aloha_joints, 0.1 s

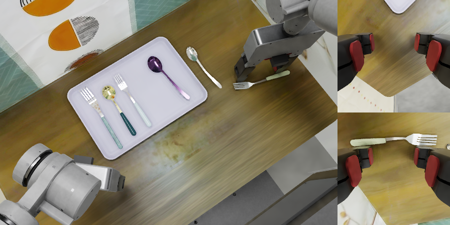R joints 36 110 77 83 -150 -47 7, 386 -337 18, 2 -1 -100, 35 93 0, 106. L joints -62 84 -146 108 30 64 -24, 372 268 97, 0 1 -100, -70 -71 -1, 106. Camera 222 128 1032, 20 -14 -97, -56 -83 0
[-1.077, 1.459, -2.542, 1.881, 0.529, 1.116, -0.416, 1.00, 0.636, 1.914, 1.342, 1.454, -2.623, -0.818, 0.129, 1.00]

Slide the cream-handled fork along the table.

[-1.077, 1.459, -2.542, 1.881, 0.529, 1.116, -0.416, 1.00, 0.641, 1.917, 1.345, 1.463, -2.621, -0.815, 0.128, 1.00]
